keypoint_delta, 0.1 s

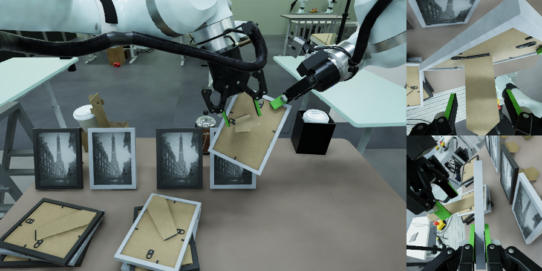R 191 266 562, -85 48 -23, 13 60 79, 14. L 95 268 491, 35 93 -14, 94 -35 4, 73. Camera 565, 0 54 84, 100 0 0

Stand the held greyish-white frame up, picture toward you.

R503497503504514511502498487 L485481489494503498502499502
